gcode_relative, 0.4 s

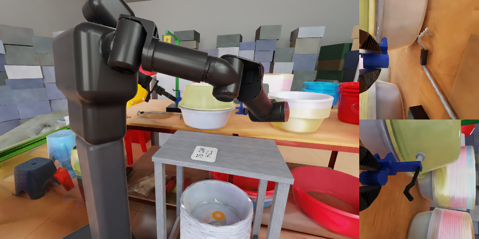R 671 -288 132, 63 74 -24, 76 -65 1, 24. L 625 250 140, 66 -53 -53, 63 78 0, 24. Camera -275 -706 360, 68 68 -28, 71 -71 0

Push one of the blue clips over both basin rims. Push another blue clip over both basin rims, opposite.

T1 G91 G1 X-0.1 Y2.8 Z1.1 A-0.1 B0.0 C0.7 S0.0
T2 G91 G1 X0.3 Y-0.5 Z-0.1 A0.0 B0.0 C-0.7 S0.0
